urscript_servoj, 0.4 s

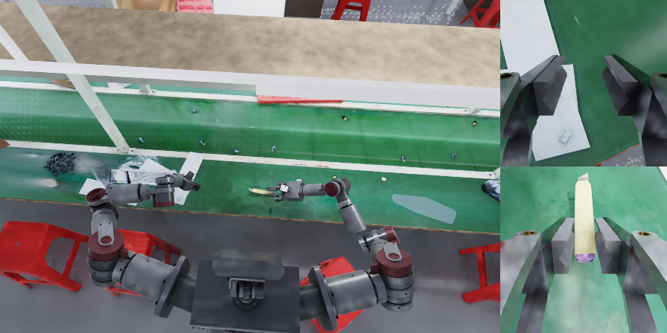R joints 138 -70 -111 -65 68 71 -58, 468 -67 57, 21 71 -67, 98 -16 14, 18. L joints 28 50 -19 -110 -46 82 -51, 480 300 83, 43 -11 -90, -49 -86 -13, 34. Camera -141 -7 1375, 49 3 -87, 7 -100 1
servoj([2.4142, -1.2239, -1.9423, -1.1371, 1.1919, 1.2455, -1.0146]) # right
rq_move(198) # right
servoj([0.4929, 0.8785, -0.3282, -1.9144, -0.8107, 1.4351, -0.8889]) # left
rq_move(151) # left

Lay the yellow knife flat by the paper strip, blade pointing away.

servoj([2.4104, -1.4133, -2.0593, -1.3240, 0.7466, 1.1512, -0.6777]) # right
rq_move(238) # right
servoj([0.3050, 1.0970, -0.1896, -1.7891, -0.9260, 1.4161, -0.4406]) # left
rq_move(150) # left
